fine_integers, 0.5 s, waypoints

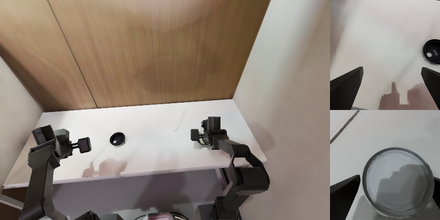R 412 -290 62, 70 -7 -71, -10 -100 -1, 86. L 316 370 173, 66 11 -75, 17 -99 1, 75. Camera -100 -25 800, 70 -5 -72, -8 -100 -1
41178,-29038,6231,28735,-1461,11797,8566,31560,37045,17326,-28765,-2543,-10955,7480

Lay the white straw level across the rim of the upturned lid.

40327,-28985,18005,28719,-1464,11848,8555,31550,37049,17340,-28766,-2549,-10951,7552
